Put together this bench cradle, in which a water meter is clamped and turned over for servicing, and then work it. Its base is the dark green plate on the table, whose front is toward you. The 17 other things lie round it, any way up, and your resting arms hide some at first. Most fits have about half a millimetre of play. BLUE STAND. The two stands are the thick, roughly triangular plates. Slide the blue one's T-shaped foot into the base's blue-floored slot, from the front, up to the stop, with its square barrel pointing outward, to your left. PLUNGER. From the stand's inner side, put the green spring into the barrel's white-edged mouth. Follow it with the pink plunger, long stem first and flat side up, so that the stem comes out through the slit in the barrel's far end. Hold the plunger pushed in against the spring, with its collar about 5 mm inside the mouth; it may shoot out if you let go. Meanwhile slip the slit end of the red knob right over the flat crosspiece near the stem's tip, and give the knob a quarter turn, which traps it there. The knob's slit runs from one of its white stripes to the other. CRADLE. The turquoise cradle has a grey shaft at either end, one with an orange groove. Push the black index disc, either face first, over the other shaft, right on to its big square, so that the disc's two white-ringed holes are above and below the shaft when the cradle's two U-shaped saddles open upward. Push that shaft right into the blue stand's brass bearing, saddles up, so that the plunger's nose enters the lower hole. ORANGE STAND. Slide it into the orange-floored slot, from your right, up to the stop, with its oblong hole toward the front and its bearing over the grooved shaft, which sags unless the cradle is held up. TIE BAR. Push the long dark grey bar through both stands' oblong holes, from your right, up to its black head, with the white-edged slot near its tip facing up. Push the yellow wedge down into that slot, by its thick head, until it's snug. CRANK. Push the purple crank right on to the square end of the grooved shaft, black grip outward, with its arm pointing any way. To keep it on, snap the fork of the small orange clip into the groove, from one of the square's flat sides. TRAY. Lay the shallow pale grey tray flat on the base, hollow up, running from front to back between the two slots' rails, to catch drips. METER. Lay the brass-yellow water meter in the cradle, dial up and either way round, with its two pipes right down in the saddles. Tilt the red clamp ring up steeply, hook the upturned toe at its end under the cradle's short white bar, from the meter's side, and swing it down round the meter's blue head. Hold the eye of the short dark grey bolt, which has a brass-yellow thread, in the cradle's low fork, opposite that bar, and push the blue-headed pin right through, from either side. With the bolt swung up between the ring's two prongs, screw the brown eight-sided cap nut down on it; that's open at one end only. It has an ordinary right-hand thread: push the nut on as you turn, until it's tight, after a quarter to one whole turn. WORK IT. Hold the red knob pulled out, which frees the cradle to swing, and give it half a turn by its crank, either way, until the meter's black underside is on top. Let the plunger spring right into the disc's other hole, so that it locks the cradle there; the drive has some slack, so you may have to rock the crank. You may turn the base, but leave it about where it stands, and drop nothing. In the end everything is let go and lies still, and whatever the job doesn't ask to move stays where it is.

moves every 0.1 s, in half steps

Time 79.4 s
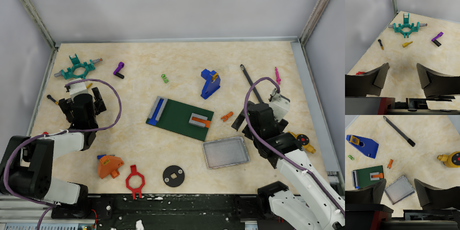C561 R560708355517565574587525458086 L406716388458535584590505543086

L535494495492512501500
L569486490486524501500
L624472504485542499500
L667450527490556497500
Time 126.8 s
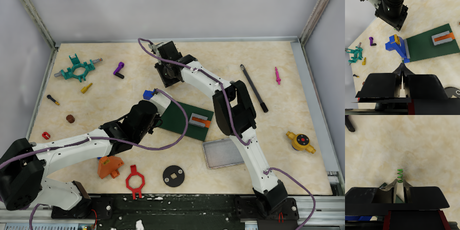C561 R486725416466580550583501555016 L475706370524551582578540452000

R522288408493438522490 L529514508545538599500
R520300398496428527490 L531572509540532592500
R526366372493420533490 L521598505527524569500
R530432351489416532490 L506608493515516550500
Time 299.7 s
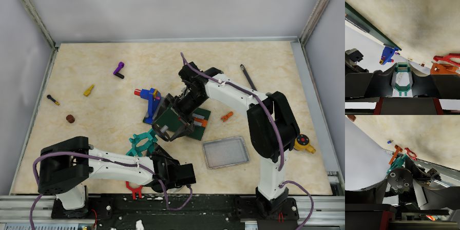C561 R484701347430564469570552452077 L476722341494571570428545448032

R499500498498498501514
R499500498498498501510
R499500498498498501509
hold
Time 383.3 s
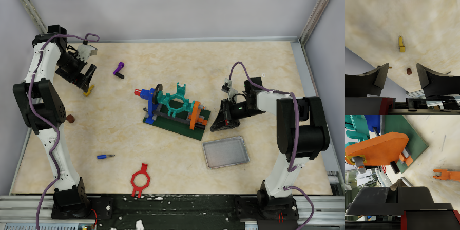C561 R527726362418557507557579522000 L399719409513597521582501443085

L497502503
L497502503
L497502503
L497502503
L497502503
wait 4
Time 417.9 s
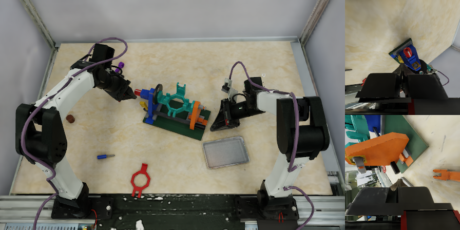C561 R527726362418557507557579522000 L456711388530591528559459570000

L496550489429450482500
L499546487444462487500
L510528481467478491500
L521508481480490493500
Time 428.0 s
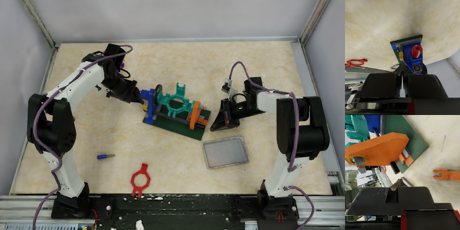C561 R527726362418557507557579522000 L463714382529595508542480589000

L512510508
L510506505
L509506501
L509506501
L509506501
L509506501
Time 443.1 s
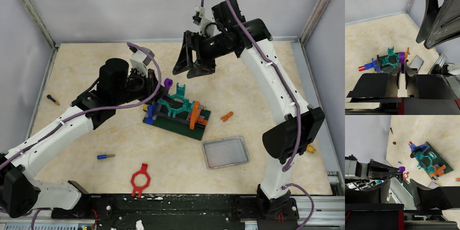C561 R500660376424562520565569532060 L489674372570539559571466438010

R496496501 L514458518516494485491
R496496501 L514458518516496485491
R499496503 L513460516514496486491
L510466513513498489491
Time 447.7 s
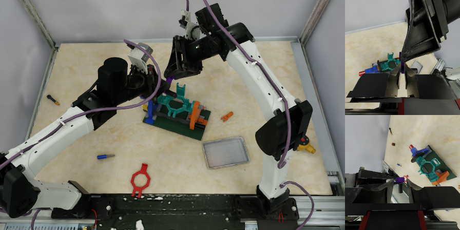C561 R491666378425563520566567534032 L491669375571531563571465438010

R500498500501500502462
R500496500501500502477
R500498500501500502477
R500496500501500502477
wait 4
L500498500500502500520
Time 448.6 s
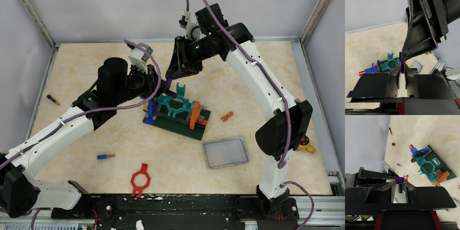C561 R491666378425563520566567534024 L491669374571531563571465438010

L500498500502502499520
L500498500502502499519
R500494500
R500494500
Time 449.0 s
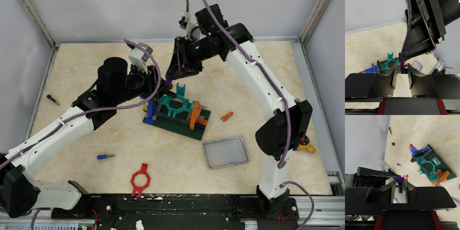C561 R491667378425563519566567534024 L491669374571531563570465438029

R500494500
R500492500
R500492500
R500492500
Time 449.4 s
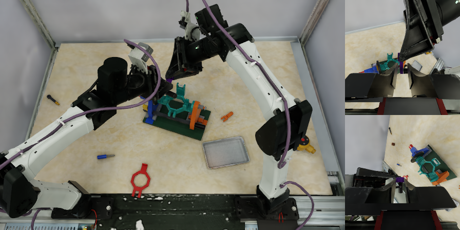C561 R491667378425563519566567534024 L491669374572530563570465437029

R499492498 L485502489498500501500
R499492498 L474502478497500503500
R500494500 L467504470495500504500
R500496500 L465520471492500507500
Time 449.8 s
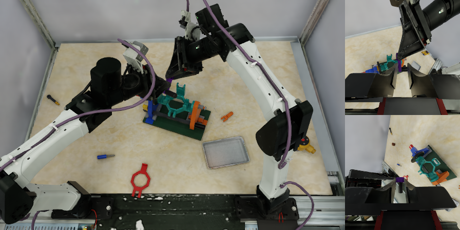C561 R491666378425563520566567534024 L489663372573525563568465435029

L461528470490498508500
L456532470488498509500
L463536478488498509500
L475536484488498509500
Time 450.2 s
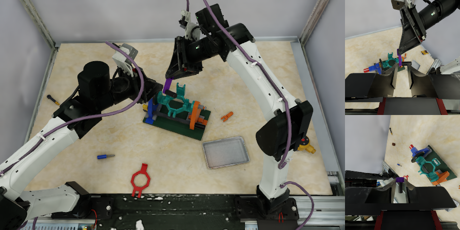C561 R491666378425563520565567534024 L484660368573524564568466435029

L489542494488500509500
L495554498485500510500
L495554498485500510500
L496554500485498510500
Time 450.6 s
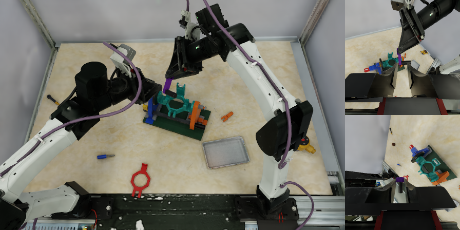C561 R491666378425563520565567534024 L483660367573525564568466435029

L496548500487498510500
L498534501490498508500
L499516503
L499504503
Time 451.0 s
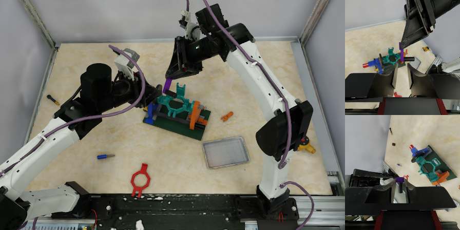C561 R491666378425563520565568534024 L483666367572532562570465438029

L499496503
L499492503
L499492503
L501492502
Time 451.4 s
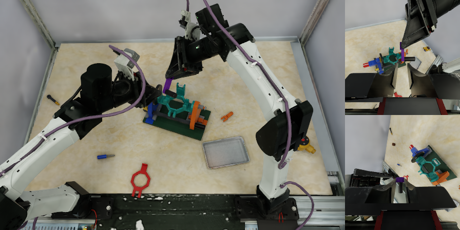C561 R491666378425563520565568534024 L483667367571532563570465438029

L501494502
L501492502
L502492499
L502492499
L502492499
L501492502
L501494502
L501492502
L502494499
L502494499
L502494499
R526474496521482498490 L501494502
R552450491543462496490 L501494502
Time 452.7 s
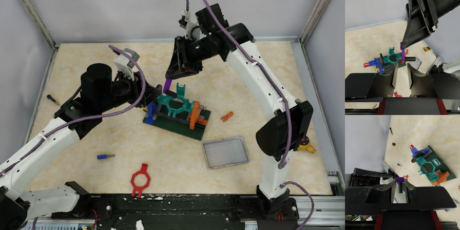C561 R492665378424562520564566538024 L483667367571532563571465438029

R586464490569448497490 L501494502
R614492490586442495490 L501494502
R621548479583446492490 L500494500
R609580482581448492490 L500494500
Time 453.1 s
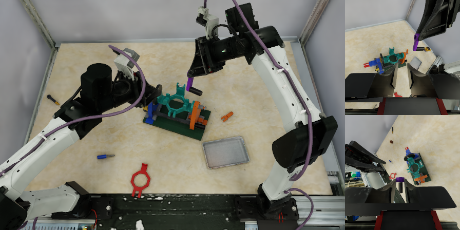C561 R510663376421556524554547570024 L483667367571532563571465438029

R591612491579450493490 L502494499
R582630496576454492490 L502496499
R573644500572460493490 L500496500
R566648500571464494490
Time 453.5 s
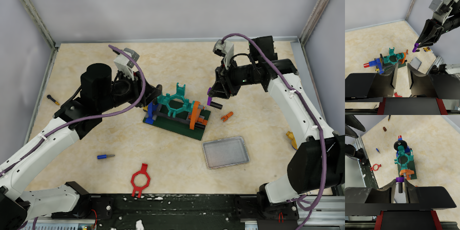C561 R524683372419552527543522588024 L483666367571531563570465438029

R542642499556472495490
R525636499542480497490
R489596498523484498490
R464562495506488500490
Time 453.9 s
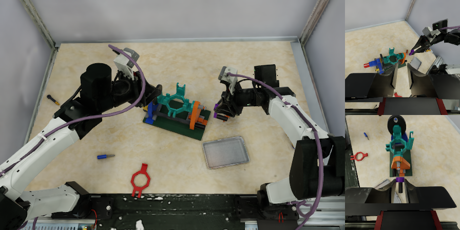C561 R529701371418549529536506593024 L483666367571531563570465438029

R463530499503490501490
R473530496496494501490
R493536494489498500490
R498540490487500499490
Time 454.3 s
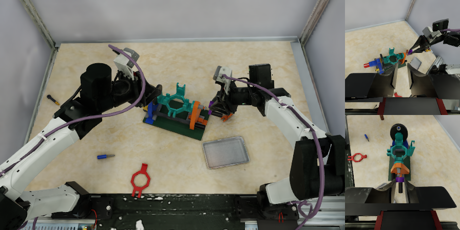C561 R525700372416546529533500594024 L483666367571531563570465438029

R499542487484500498490
R499542486484500498490
R499538486486500497490
R499526487490500497490
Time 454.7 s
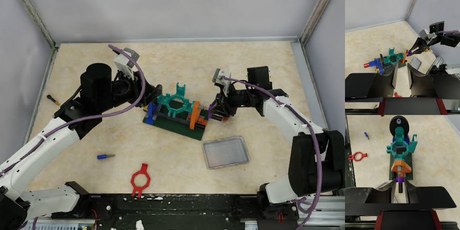C561 R525704371417548526533505594024 L483666367571531563570465438029

R500510494
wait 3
R496502501
R491504504
R489504504
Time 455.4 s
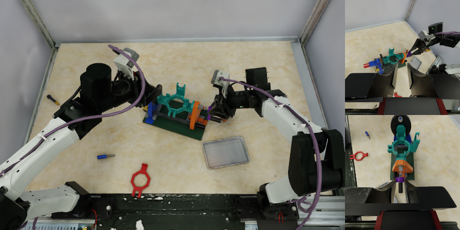C561 R524705370416549525532507594024 L483666367571531563570465438029

R492504507
R499500509
R502498510
R502498510
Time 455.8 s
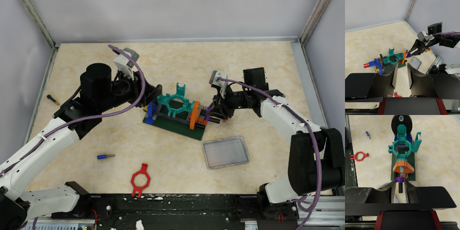C561 R523706370417549524532508594024 L483666367571531563570465438029

R502498510
R502498510
R502498506
R501498504
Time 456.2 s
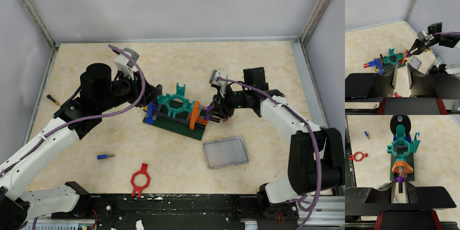C561 R523706371417549526533506594024 L483666367571531563570465438029

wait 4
R499498503
R496498506
R492496507
R491496510
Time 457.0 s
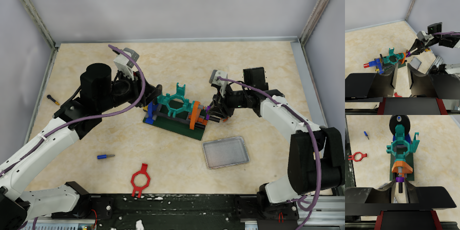C561 R523706371417550526533507594024 L483666367571531563570465438029

R487494510
R481492512
R481490512
R479488512
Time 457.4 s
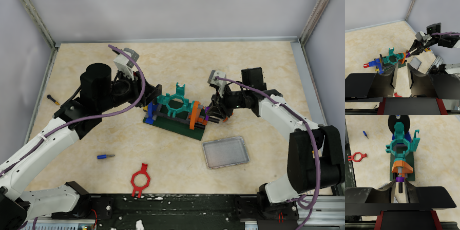C561 R523707371418551526535508593024 L483666367571531563570465438029

R478484515505498502490
R500500500500500500490
hold
hold
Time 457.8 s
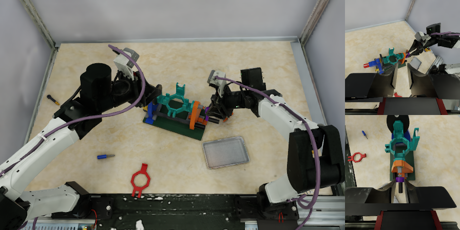C561 R523708371419552526536509593024 L483666367571531563570465438029

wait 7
R499496498505496502490
R501494497510492505490
R507496495508492505490
R510496494507494506490
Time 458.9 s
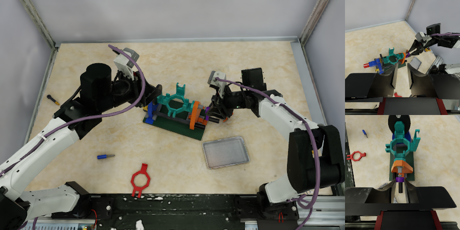C561 R523708371417550526533507594024 L483666367571531563570465438029

R510496492504496505490
R507500491
R503500490
R501498491
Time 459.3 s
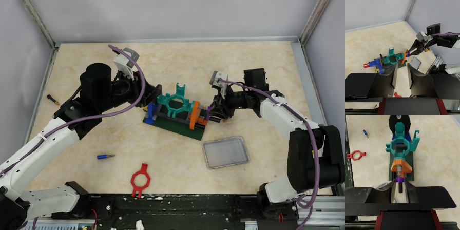C561 R524708371417549525532505595024 L483666367571531563570465438029

R501498491
R501498491
R502498493
R502496495
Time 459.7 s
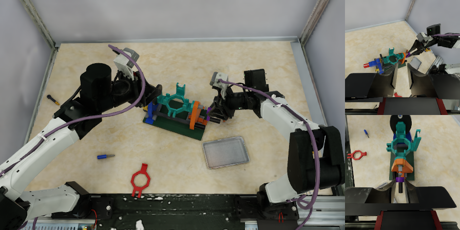C561 R524708370416549525532506595024 L483666367571531563570465438029

hold
hold
hold
R499504498
R499504498
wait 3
R500498500497502497490
R498494501498504494490
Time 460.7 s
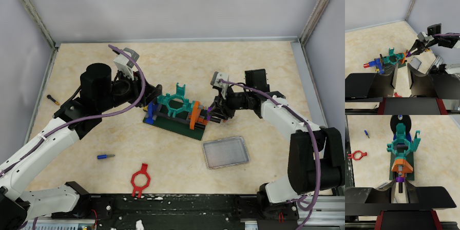C561 R524707370416548525532506595024 L483666367571531563570465438029

R496492501498506494490
R496488506500506494490
R496488506500506496490
R498490507500506496490
